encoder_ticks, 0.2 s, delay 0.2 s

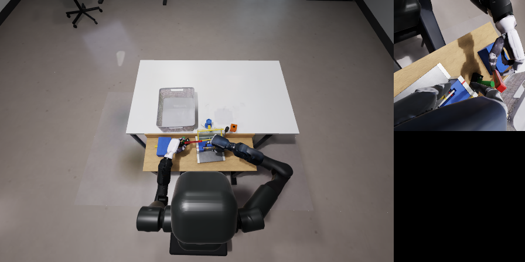R joints -51 -52 56 -24 -3 4 13, 364 -62 182, -17 60 -79, 53 73 44, 30, tips -17 95 166, -19 143 180, -22 93 113, -40 97 114, -58 100 109. L joints -8 5 -2 -17 42 2 -21, 429 83 105, 33 -77 -55, 88 4 47, 11, tips -11 114 154, -11 152 162, 3 107 105, 22 112 108, 41 115 108. Camera 80 18 1116, 40 -1 -92, 0 -100 1
1466,1453,2682,1775,2018,2095,2196,30,-17,95,166,-19,143,180,-22,93,113,-40,97,114,-58,100,109,1952,2107,2031,1849,2531,2067,1805,11,-11,114,154,-11,152,162,3,107,105,22,112,108,41,115,108

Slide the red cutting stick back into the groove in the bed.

1582,1455,2630,1773,2113,2103,2087,36,-17,96,166,-19,143,179,-22,93,113,-40,97,114,-58,100,109,1923,2131,1986,1832,2699,2033,1863,0,-11,113,154,-11,152,163,3,107,105,22,112,108,41,115,108
